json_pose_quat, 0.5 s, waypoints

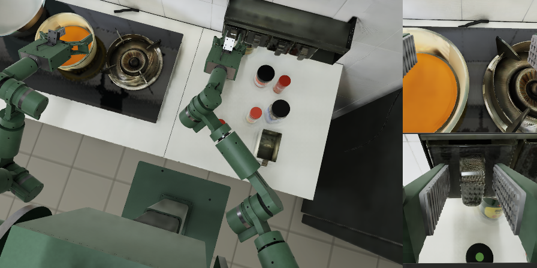R 752 -70 248, 81 -1 -58, -1 -100 0, 38. L 619 415 258, 76 -1 -65, 1 -100 3, 85. Base. Camera 275 -100 1135, 15 4 -99, 27 -96 0
{"right": {"position": [0.752, -0.070, 0.248], "rotation": [0.002, 0.890, -0.005, 0.456], "gripper": 0.038}, "left": {"position": [0.619, 0.415, 0.258], "rotation": [0.010, 0.909, 0.009, 0.418], "gripper": 0.085}, "base": [0.000, 0.000, 0.000]}

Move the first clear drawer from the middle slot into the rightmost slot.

{"right": {"position": [0.718, -0.080, 0.253], "rotation": [0.004, 0.890, -0.005, 0.456], "gripper": 0.042}, "left": {"position": [0.620, 0.416, 0.258]}}
